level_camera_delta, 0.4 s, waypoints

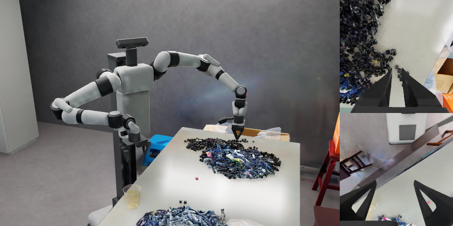R -159 725 1391, 2 100 5, 83 -4 55, 89. L 382 773 1726, 0 100 0, 27 0 96, 22. Base. Camera 806, 0 34 94, 100 0 0

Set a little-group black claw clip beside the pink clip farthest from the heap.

R500500500500500500501 L505511496498489499499 B500500500
